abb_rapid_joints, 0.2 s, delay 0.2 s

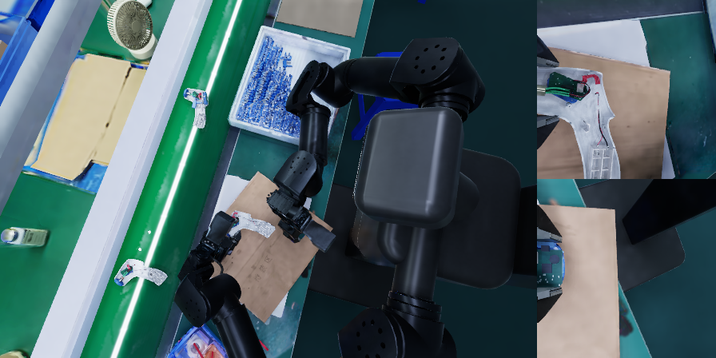R joints -41 -21 90 -120 30 30 84, 157 68 72, -31 14 -94, 41 91 0, 43. L joints -29 48 -52 -106 -2 22 -71, 368 124 73, -16 -52 -84, -96 29 0, 45. Camera 240 143 1005, 6 -22 -97, -96 -26 0
T_ROB_R: MoveAbsJ [-40.8,-21.4,90.4,-119.7,30.4,29.7,84.4], vmax, fine, tool0;
T_ROB_R: g_MoveTo 42.8;
T_ROB_L: MoveAbsJ [-28.7,48.0,-52.3,-105.5,-2.4,21.7,-70.6], vmax, fine, tool0;
T_ROB_L: g_MoveTo 44.9;

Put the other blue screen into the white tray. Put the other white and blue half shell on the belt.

T_ROB_R: MoveAbsJ [-40.8,-21.7,90.1,-119.9,30.4,29.8,84.5], vmax, fine, tool0;
T_ROB_R: g_MoveTo 29.8;
T_ROB_L: MoveAbsJ [-28.9,47.9,-52.2,-105.5,-2.2,21.8,-70.7], vmax, fine, tool0;
T_ROB_L: g_MoveTo 28.3;
